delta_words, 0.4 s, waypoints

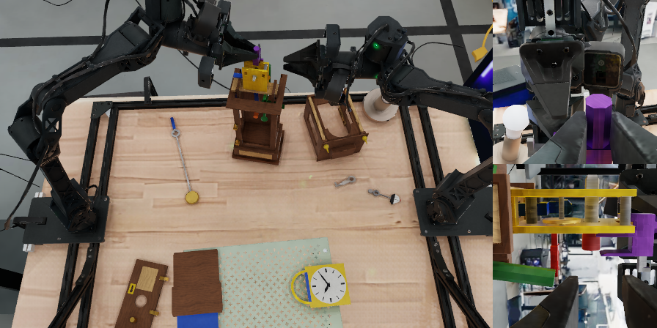R 66 659 526, -100 -1 4, 1 -100 1, 20. L -11 609 515, 97 16 -19, -19 0 -98, 11. Camera 1009, -3 91 41, 100 4 0

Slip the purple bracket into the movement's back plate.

R right 0 tipaway 0 close 1 L down 8 tipaway 0 close 11
